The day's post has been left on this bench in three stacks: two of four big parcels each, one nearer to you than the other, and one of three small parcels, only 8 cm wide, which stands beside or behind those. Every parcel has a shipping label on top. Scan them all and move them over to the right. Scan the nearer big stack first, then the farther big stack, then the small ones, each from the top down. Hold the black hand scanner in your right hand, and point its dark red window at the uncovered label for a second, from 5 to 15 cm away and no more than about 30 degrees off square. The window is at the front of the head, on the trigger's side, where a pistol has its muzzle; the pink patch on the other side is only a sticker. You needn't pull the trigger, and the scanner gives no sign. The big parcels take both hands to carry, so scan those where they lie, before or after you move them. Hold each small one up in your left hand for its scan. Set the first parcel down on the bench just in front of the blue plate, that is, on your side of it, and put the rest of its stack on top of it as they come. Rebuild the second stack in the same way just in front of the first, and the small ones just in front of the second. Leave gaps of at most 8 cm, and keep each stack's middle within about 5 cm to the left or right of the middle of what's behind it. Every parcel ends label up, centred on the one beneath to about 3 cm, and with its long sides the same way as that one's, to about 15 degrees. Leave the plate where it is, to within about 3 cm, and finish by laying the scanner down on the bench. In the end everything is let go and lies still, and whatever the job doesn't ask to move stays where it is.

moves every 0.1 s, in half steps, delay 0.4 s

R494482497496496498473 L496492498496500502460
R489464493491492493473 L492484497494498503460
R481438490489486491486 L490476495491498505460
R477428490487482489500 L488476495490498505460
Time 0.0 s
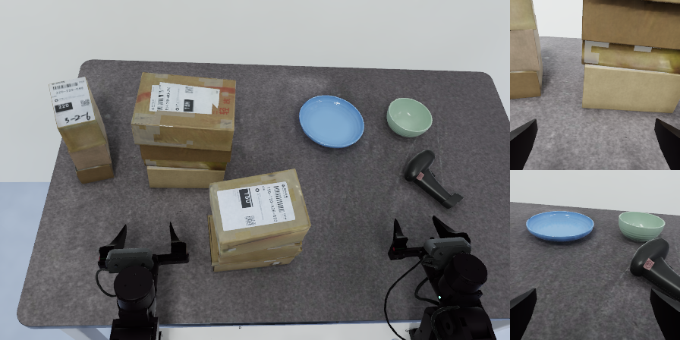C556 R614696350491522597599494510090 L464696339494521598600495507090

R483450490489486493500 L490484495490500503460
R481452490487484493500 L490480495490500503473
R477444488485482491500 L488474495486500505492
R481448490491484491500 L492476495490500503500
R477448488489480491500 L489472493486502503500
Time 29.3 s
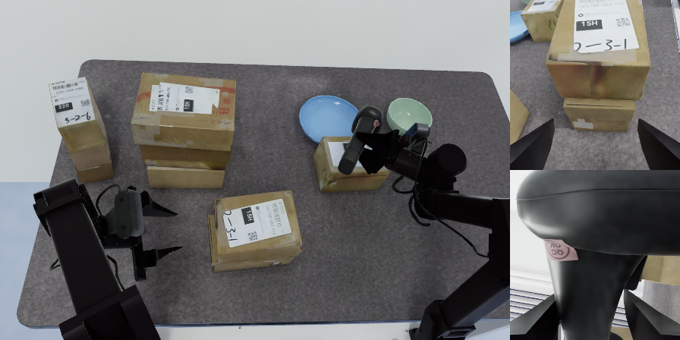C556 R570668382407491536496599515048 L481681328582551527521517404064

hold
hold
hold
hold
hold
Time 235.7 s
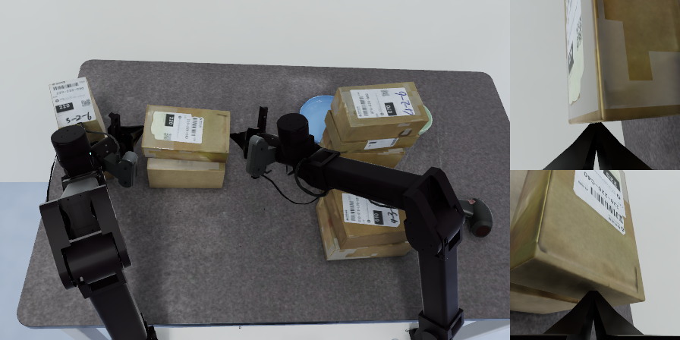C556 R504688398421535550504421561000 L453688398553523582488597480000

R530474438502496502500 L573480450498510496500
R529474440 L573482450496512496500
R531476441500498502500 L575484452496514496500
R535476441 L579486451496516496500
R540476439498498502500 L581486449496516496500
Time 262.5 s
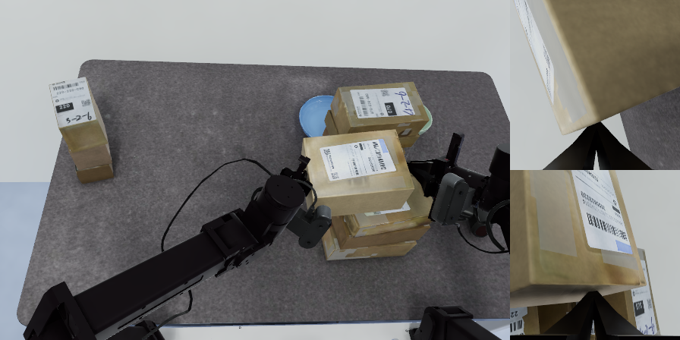C556 R587650358439544566501417556000 L539659355551534579477594475000

R519520466482482520500 L566448506514496475500
R519522466482484522500 L564450508514496475500
R517524467482488524500 L559454509514494475500
R515528469482490524500 L555456511512494473500
R507534468482492524500 L545464512512494473500
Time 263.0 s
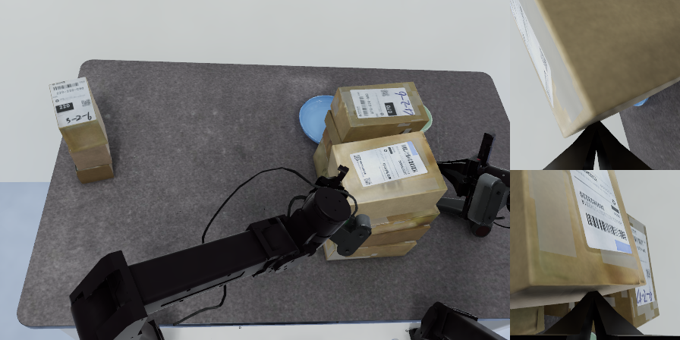C556 R604651360437546562495417556000 L557662354549533581476594476000

R501540470482494522500 L539480510510496477500
R489540469480496522500 L525488508508498481500
R481540468478498524500 L516494505506502482500
R475534466478498524500 L512500505505504486500
R473534465476498522500 L512506505503504490500
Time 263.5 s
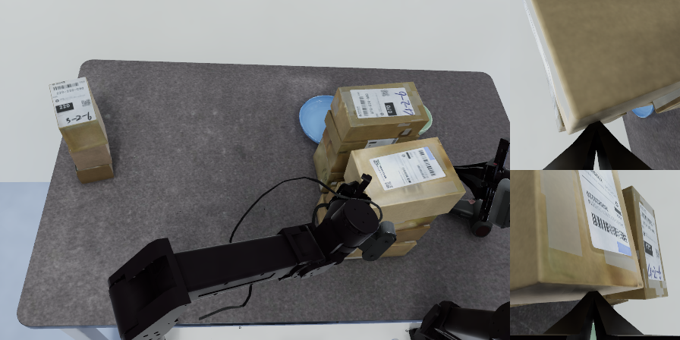C556 R614655361434545560493417555000 L567664354547530583479595478000

R479528468476500520500 L503506508501504494500
R485524469474502518500 L493506509
R495518469474502518500 L485504509
R502514472474502516500 L477502508
R518502474477504514500 L470490493
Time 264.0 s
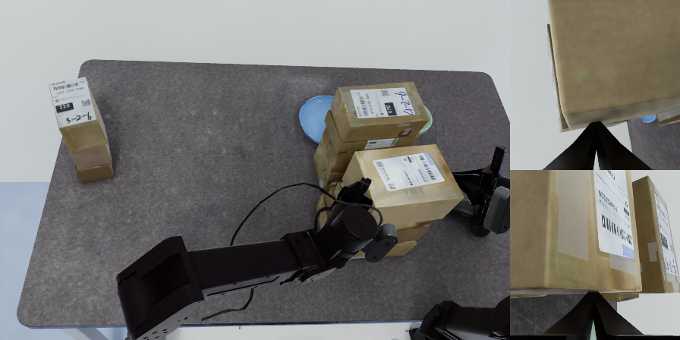C556 R617662361433545560493416554000 L569665354547523585486597481000

R528494474479504512500 L467480485502490500500
R528504474477504508500 L460476494504482500500
R535500473474504504500 L449462504504476500500
R543482474474506504500 L446448497504474502500
R527496470471506505500 L451456510506474501500
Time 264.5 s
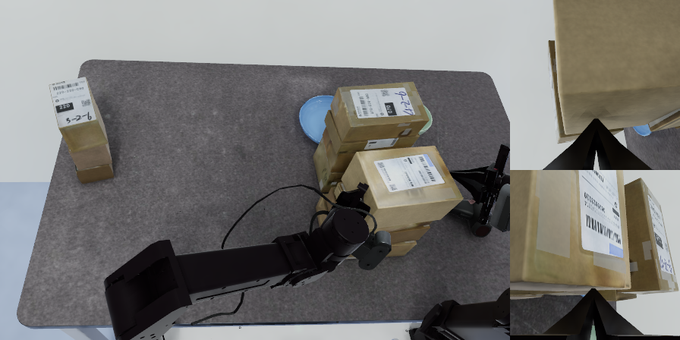C556 R618661362430542558495416555000 L569666350555524580486597481000

R507520466471504505500 L457480528506474501500
R501530468471502505500 L460498539504474502500
R503532468471504505500 L462498539504474502500
R503530468471504505500 L462496539504474500500
R503530468472504503500 L462494539504474500500
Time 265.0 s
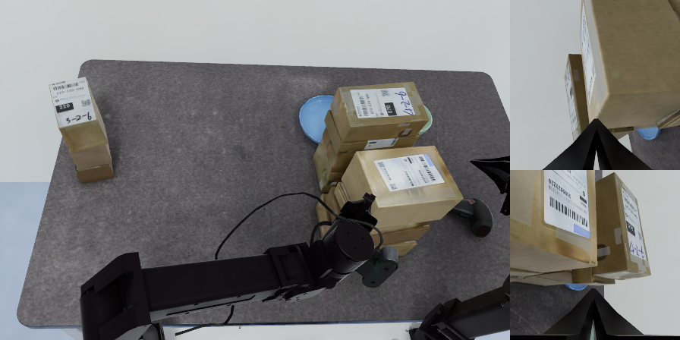C556 R626651363430539559497415552000 L568657340559523577486597481000

R500526474476502502500 L469492529504480500500
R500520480482502502500 L478492518504486500500
R499512488488500503500 L487494511502490500500
R499506494494500501500 L493494507502494498500
R498502496 L496498504
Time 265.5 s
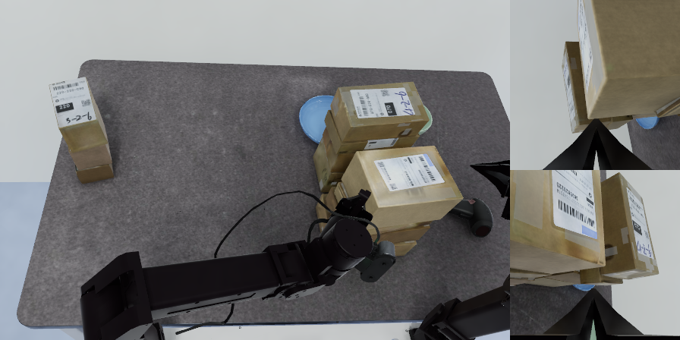C556 R626653361430542558498418557000 L565657343554524581486597481000

hold
hold
hold
hold
hold
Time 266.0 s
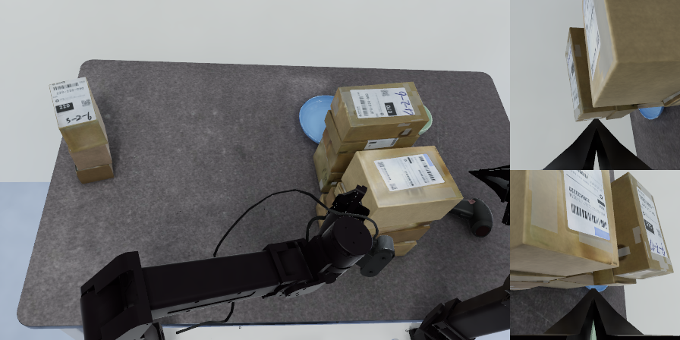C556 R626655360430545555499422562000 L563656345550522584488598482000

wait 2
R506510503494502497540 L479500508497496494540
R512522503490504495540 L456502516493492487540
R517532508487506491540 L440502521488488481540
R521536510485506491540 L434502520486488477540
R519534510487506491527 L442506517488490479540
R517536508487506491511 L442508517488488479529
R519536510485506489500 L438506519486488477513
R519532510485506489500 L440504519488488479500
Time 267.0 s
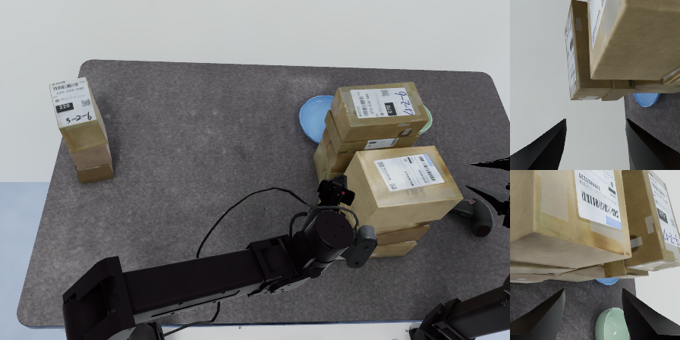C556 R628659360433551554498426568053 L553656348545522586498597477053

R521534512485508491500 L440506517488488479500
R521534512483508490500 L436508518486486479500
R519532512485508491500 L440508517488486481500
R519530512485508489500 L440506515488486479500
R519532512485508489500 L436510516488484479500
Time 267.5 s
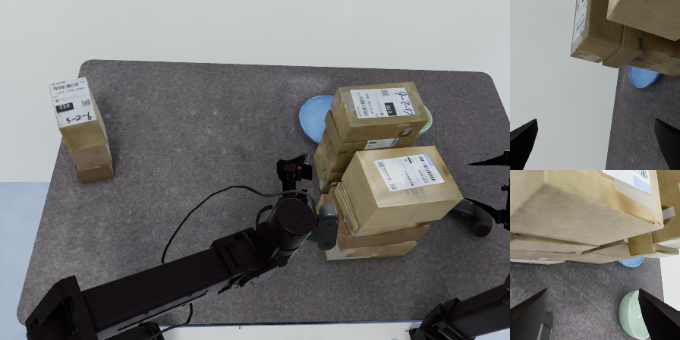C556 R632667361440563550496436576072 L537657353539522590518594469089

R517528512487508489500 L442508515490486481500
R519528514485508489500 L443508513490486479500
R521530514485508489500 L436506514488484477500
R519526514487508491500 L445506513490484481500
R519522516487508489500 L445508513490484481500
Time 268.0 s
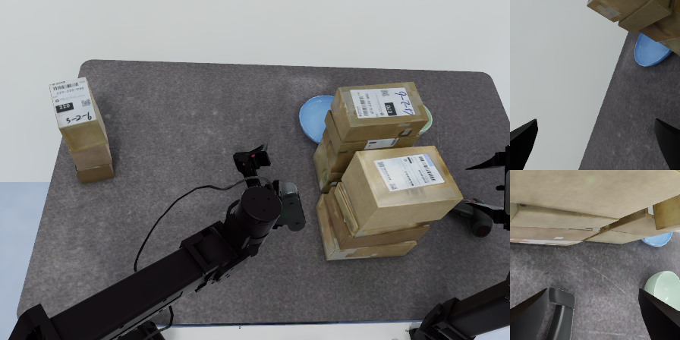C556 R636675363449574544497447585072 L521658358529524593538586466089

R519524516485508487500 L438508515490482479500
R517522516489508489500 L447506511492484481500
R519522516489508489500 L447506509492484481500
R520524518485510487500 L439508513490482479500
R517520516487508489500 L449506509492484481500
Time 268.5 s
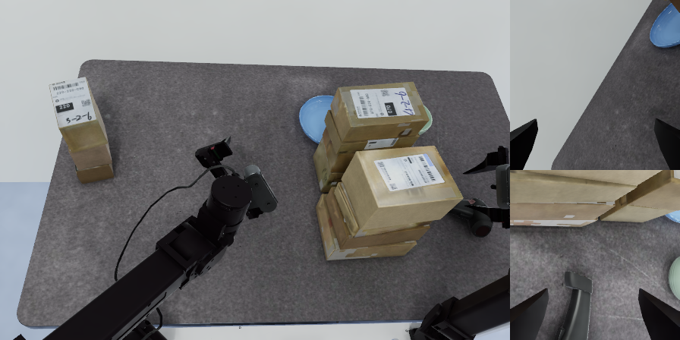C556 R640682365458583536499460591072 L506659362519526595556576468089

R517520518489508489500 L449504509494484481500
R518524518487510487500 L439502513494480477500
R515520517489508489500 L449500509494482481500
R517520518489508487500 L451500510494484481500
R518522520487508487500 L441502513494480477500
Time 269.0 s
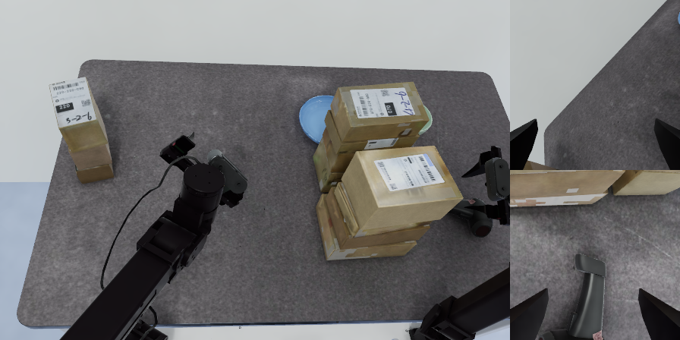C556 R643687367467590528502471596072 L492661365508530595570566473089

R515520517489506489500 L451504510494484481500
R515520517489508487500 L453504508494484481500
R516522520487510485500 L441504511494480477500
R514518519491508487500 L451502510496484482500
R514520519491508487500 L453502510496484482500
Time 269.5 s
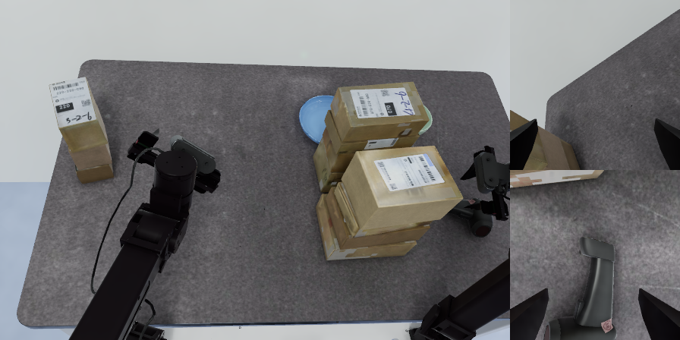C556 R647693369478596518507484598072 L476661368495534594584552486089

R516522522489508485500 L443502511494482477500
R513520517491506487500 L451502508496484482500
R513518517491506487500 L453504508496484480500
R514520519489508487500 L443504511496482478500
R511518517491506489500 L451502510496484482500
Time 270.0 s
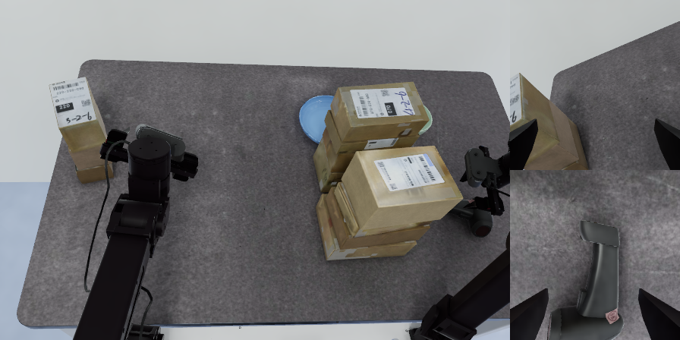C556 R650698372489599508513494599072 L462662371485539591592538499089

R505510510497502494500 L453502508496484480500
R501502508 L441502509496482476500
R499500508 L451504508498484480500
R499500508 L455504508498486480500
R499502508 L453502508498486480500
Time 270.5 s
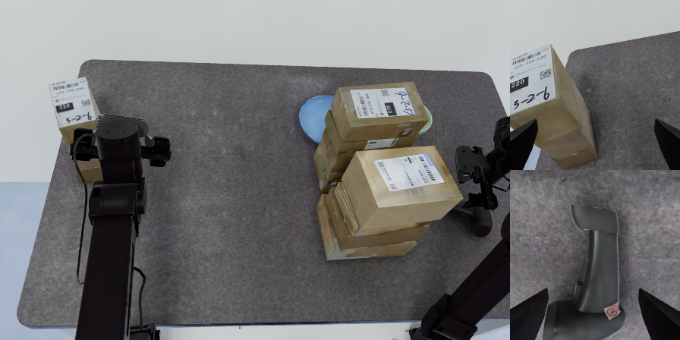C556 R653703374499600499518501598072 L448663373477545586596524513089

R499502506 L453502508498486480500
R499502506 L474502504497494486500
R500500504 L480502504497496490500
L480500504499494490500
L480502504499494490500
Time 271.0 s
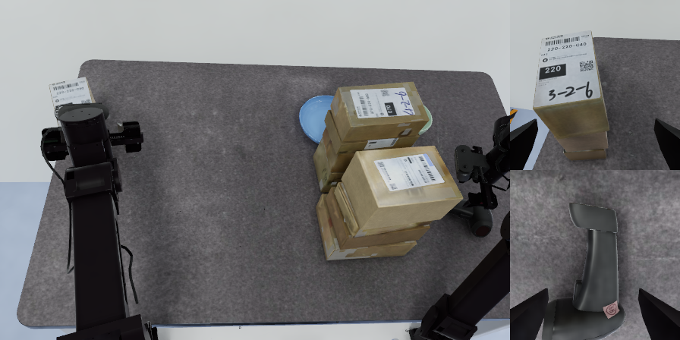C556 R653703374499600499518501598072 L434664375472551581596508528089

L484500503499496492500
L488500503499498492500
L490500503499498494500
L490500503499498494500
L488500501501498494500
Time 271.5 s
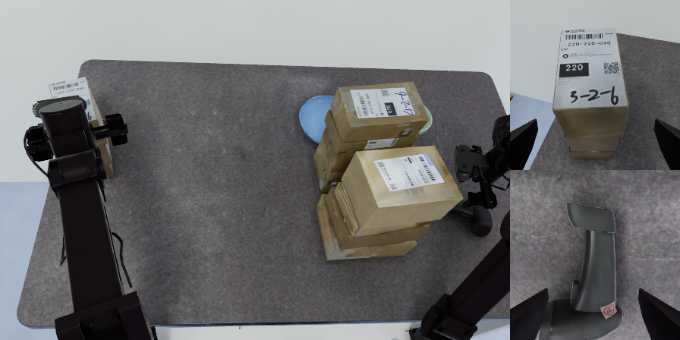C556 R653703375500600500518500598072 L428665376471554579594501534089

L492500501501498494500
hold
hold
hold
hold
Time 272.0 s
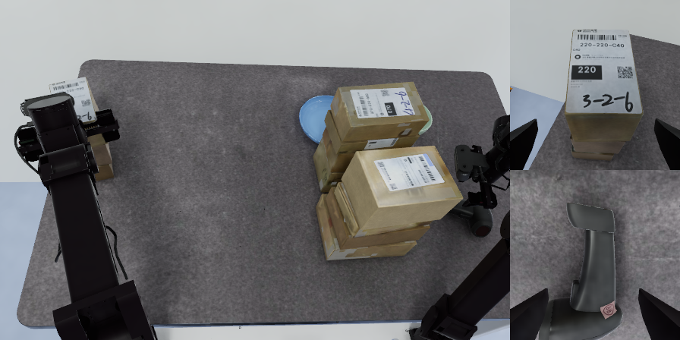C556 R653703375499600500517500598072 L424665377471556578593496537089

hold
hold
hold
R502520504500504500500
R503538508500506500500
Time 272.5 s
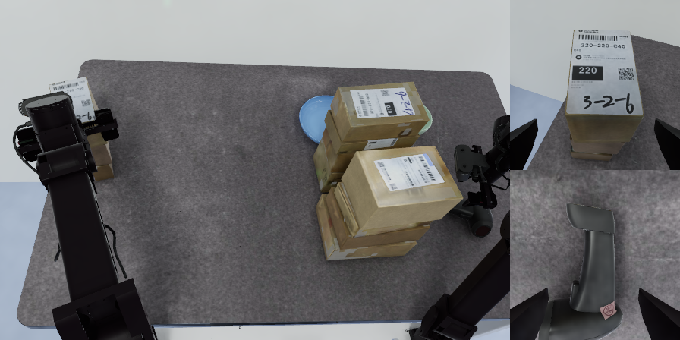C556 R653703375499600500517500598072 L424665377472556578593495537089

R503558506498506500500
R504558504
R504550504500504500500
R502528504
R502524502
R500526498
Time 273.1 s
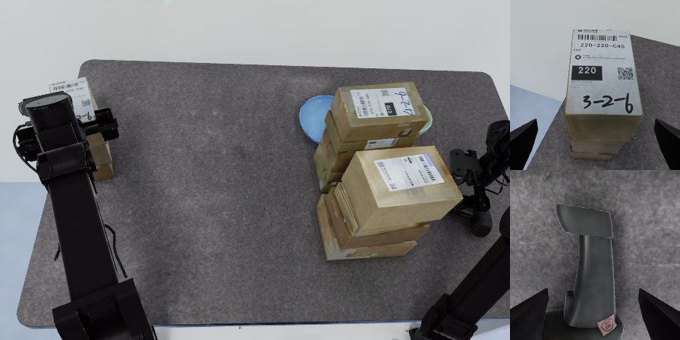C556 R653710376499600499520501598072 L425665377472556578593495537089

R500528498
R500522498
R500520498
R500518498
R500518498
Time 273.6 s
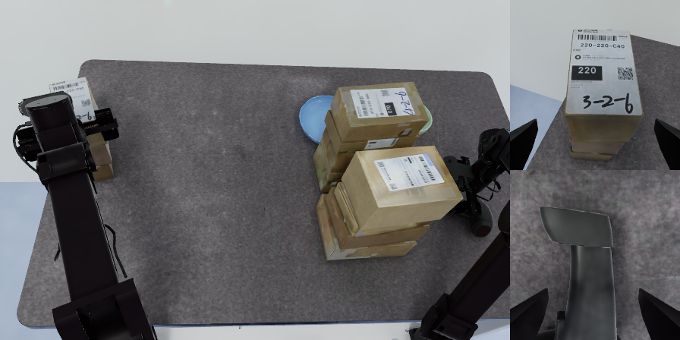C556 R654718377499600500520501598072 L425665377472556578593495537089

R500518498
R498514496
R498508496
R500504496
hold
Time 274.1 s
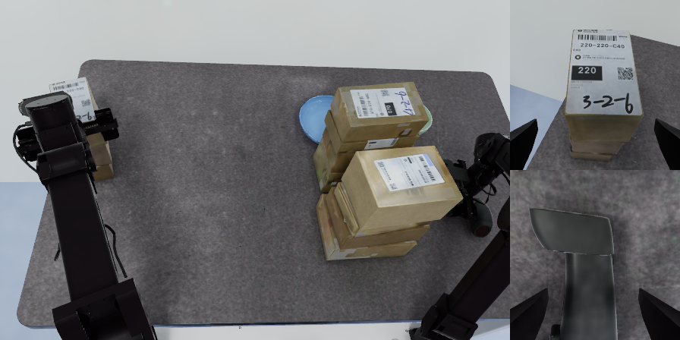C556 R654722377499600500520500598072 L425665377472556578593495537089

R500502498
R500502498
hold
hold
hold
R500500498500500500460
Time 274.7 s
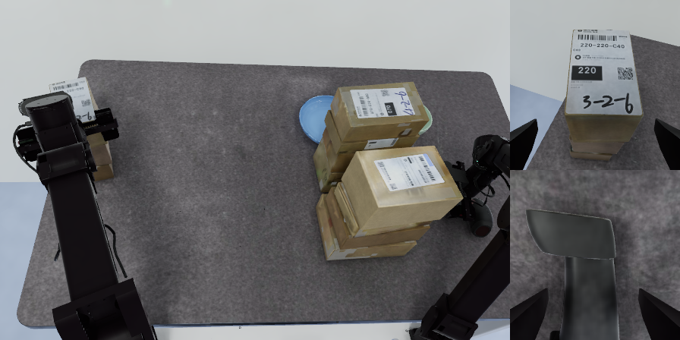C556 R654723377499600500521500598072 L425665377472556578593495537089

R500500498500500500460
R500500500500500500460
R500498502502500500460
R500498502502500500460
R500500502500500500460
R500472502
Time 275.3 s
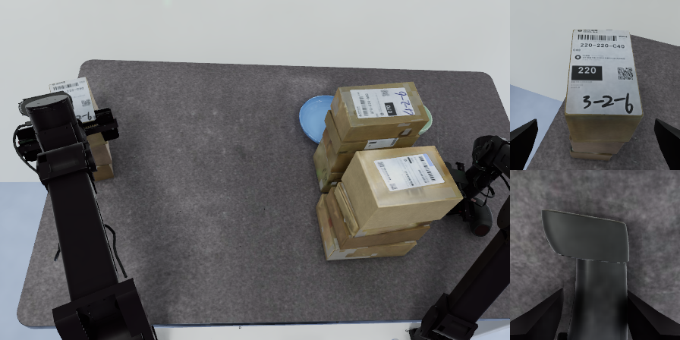C556 R654724376499600499521501598047 L425665377472556578593495537089

R500446500
R502408500504500496490
R502384498505502494490
R502374498509502491490
R500376496513502489490
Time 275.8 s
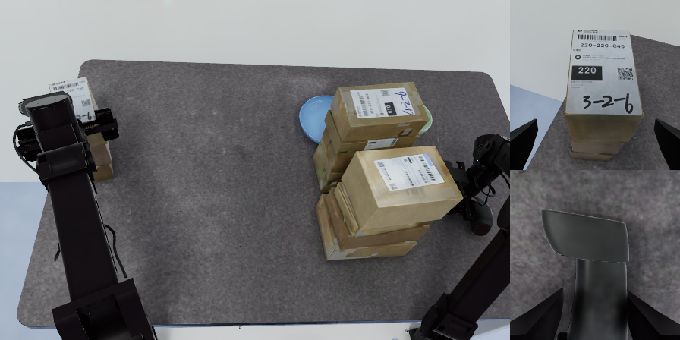C556 R653721376498600499521501598047 L425665377472556578593495537089

R496376496517500485490
R494374499522498482490
R488376499526498480490
R486376501528498478490
R480380500532496475490
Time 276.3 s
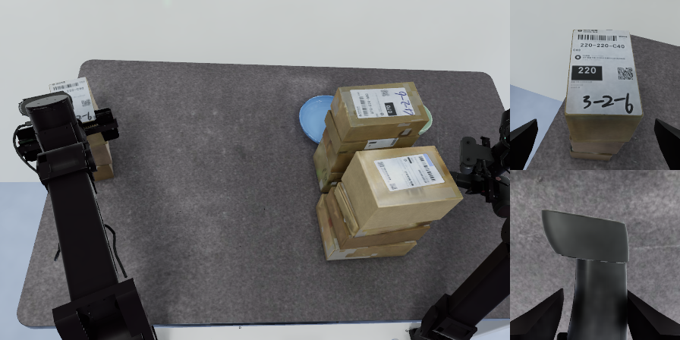C556 R654694378503600509522490597047 L425665377472556578593495537089

R476384502534494475490
R470392501538494475490
R468398503538494475490
R462406503540492477490
R460412502540492477490
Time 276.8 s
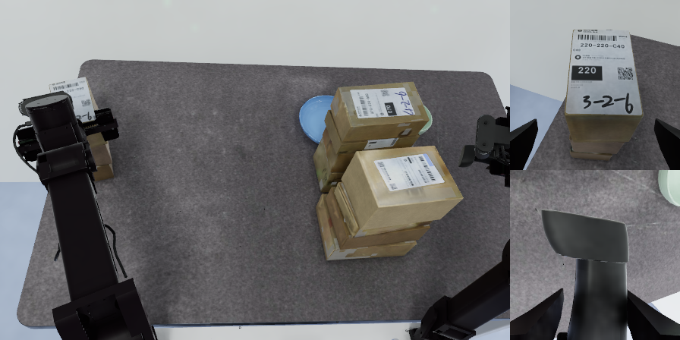C556 R650668378515594529517468593047 L425665377472556578593495537089

R454418502542490480490
R452420502544490482490
R446426499546490484490
R442428499547488486490
R442432499545488490490
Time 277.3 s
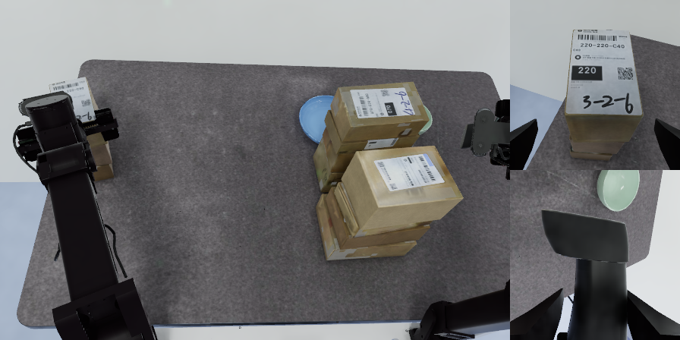C556 R638646376524579556502442581047 L425665377472556578593495537089

R442436499545488492490
R462450501535494495490
R460452498534494499490
R448452493538492499490
R456454494534492501490
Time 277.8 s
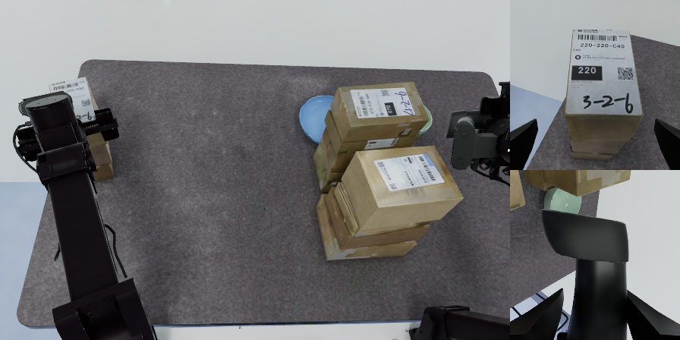C556 R621632374520554582483420557047 L425665377472556578593495537090

R456452494534492505490
R445454491536490505490
R449458489534490505490
R451458490533492509490
R445458487535492511490
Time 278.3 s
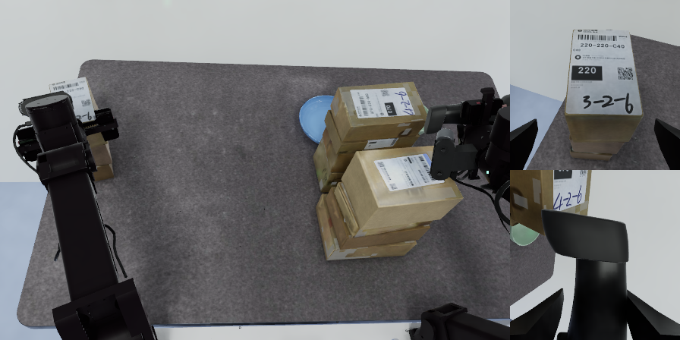C556 R608627372510536593477410538047 L425665377472556578593495537090

R449460487531492511490
R453462488529494515490
R455464486527496514490
R459466486525496514490
R479468490519500514490
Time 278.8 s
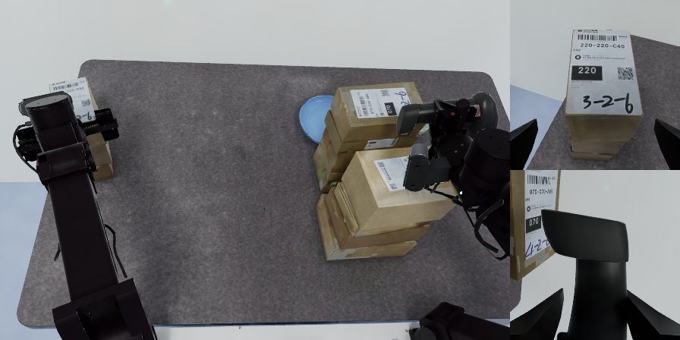C556 R592624369496519598477404517047 L425665377472556578593495537090

R485470493517500514490
R485474493515500511490
R485476493513500511490
R491476493513502511490
R493476493511504511490
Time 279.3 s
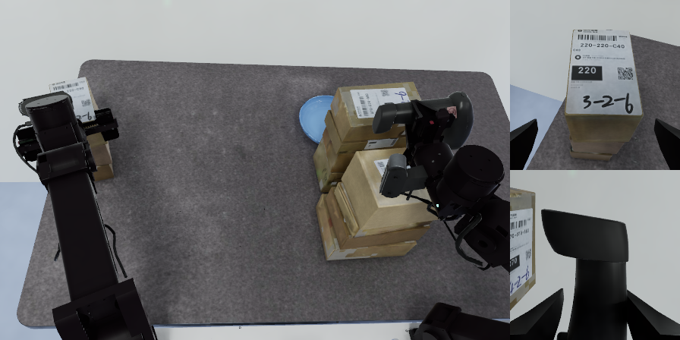C556 R581623367488507599482402505047 L425665377472556578593495537090

R495476493511502509490
R495476491511502509490
R495476491511502511490
R499476494509502511490
R506478497507504509490
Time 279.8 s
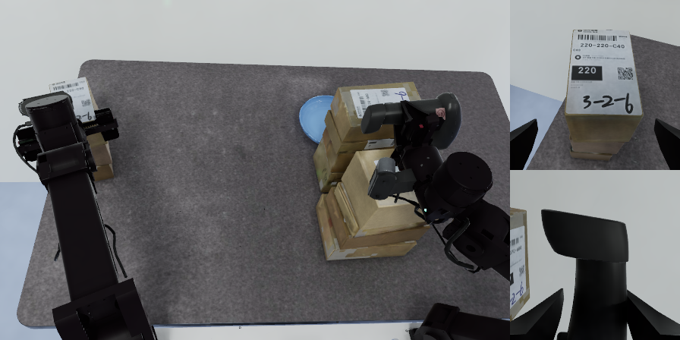C556 R575622366485501599485401499047 L425665377472556578593495537090

R508478497507504507490
R508480497507504507490
R508480497505504507490
R509480495505504507490
R508482497505504507490
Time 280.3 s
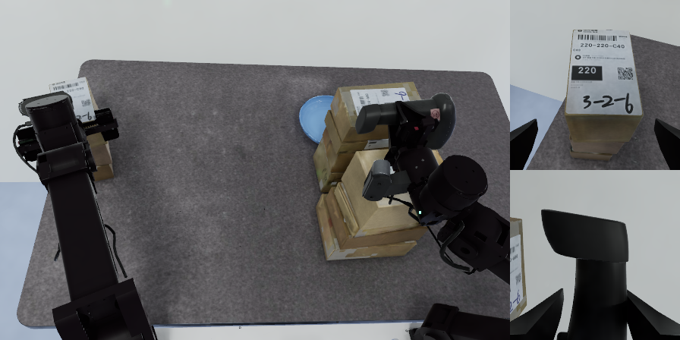C556 R573622365484499599487401497047 L425665377472556578593495537090

R506486499504502504490
R502492498
R502496498
hold
hold
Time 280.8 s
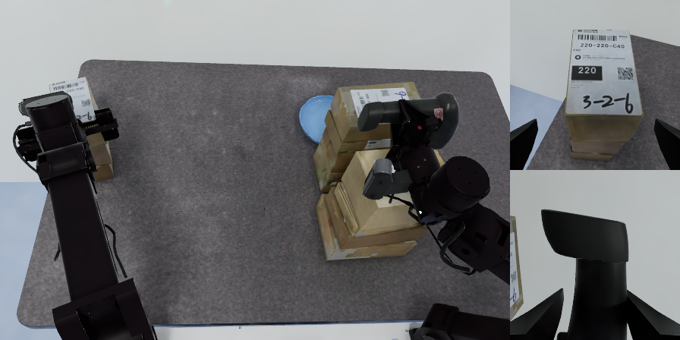C556 R574620365486496599489401495047 L425665377472556578593495537090

hold
hold
hold
L501510516500502502500
L501520530
L494530544
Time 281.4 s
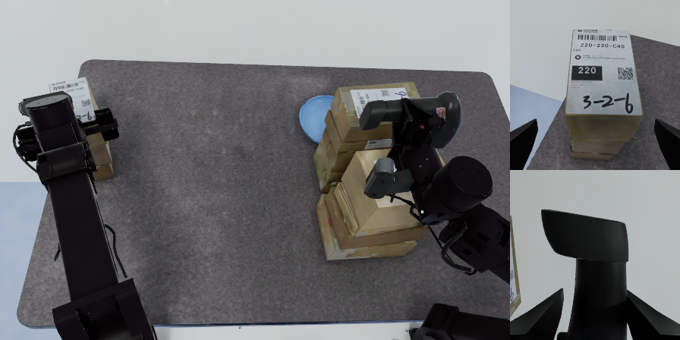C556 R574619364486496599490401494047 L425665377472556578593495537090

L486532547
L487518531
L487512529
L487512531
L487520531
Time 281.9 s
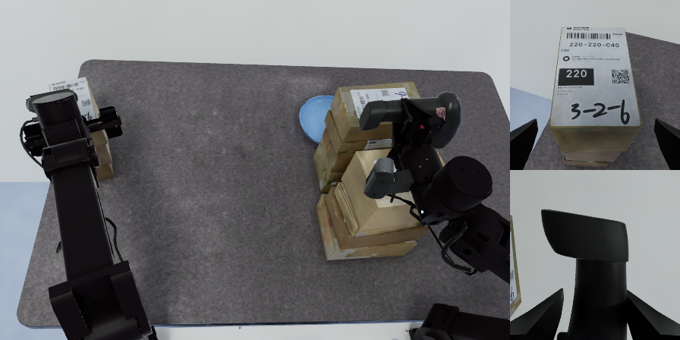C556 R574620364486496599490401494047 L424670383474557578593495535090

L492512517
L493506515
L493506515
L495510516
L495508514
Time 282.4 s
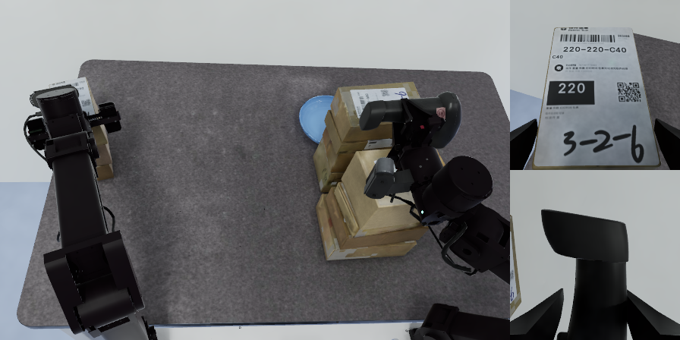C556 R574620364486496599490401494047 L422675390473557578593495535090

L495506514
L495508514
L495508514
L495506510
L495502506
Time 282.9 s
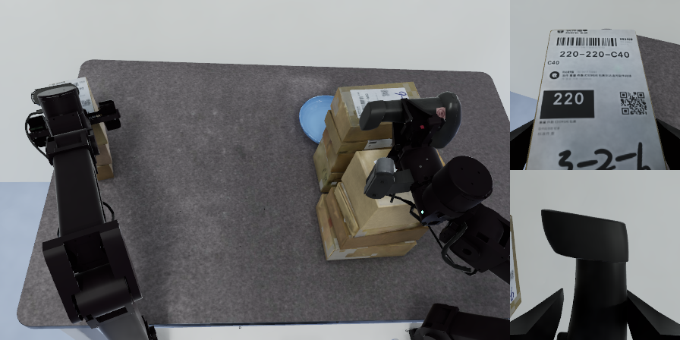C556 R574620364486496599490401494047 L421677393473557578594496535090

hold
hold
hold
hold
hold
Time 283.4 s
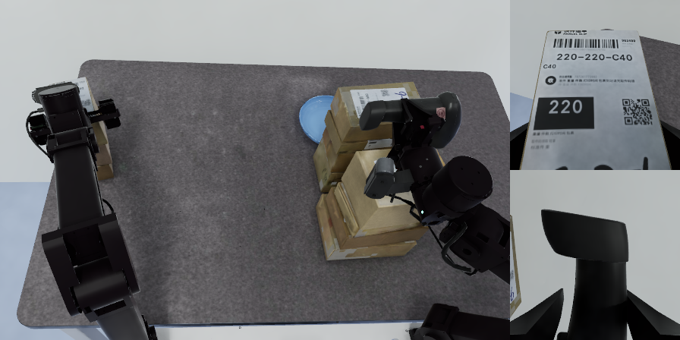C556 R574620364486496599490401494047 L420678395473557578594496535090

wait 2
L500500500500502500460
L502500500500502500460
L500500500500500500460
L500500500500500500460
L500500500500500500460
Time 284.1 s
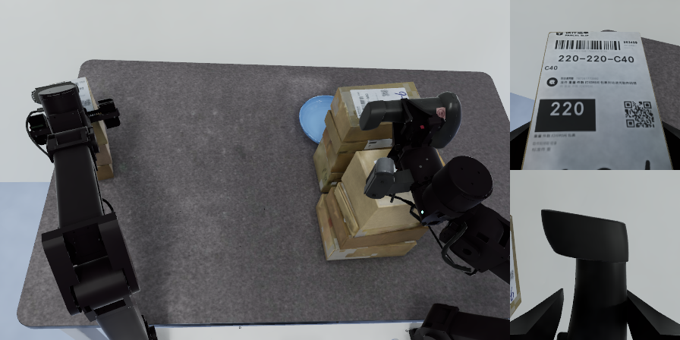C556 R574620364486496599490401494047 L420678395473556578593496536084

R488500497500492502490 L500484500
R478500494502482504490 L500466500
R461500490501468506490 L510450497502504500490
R451502488501460508490 L520440496504506502490
R447504485499460508490 L547450488504510502490
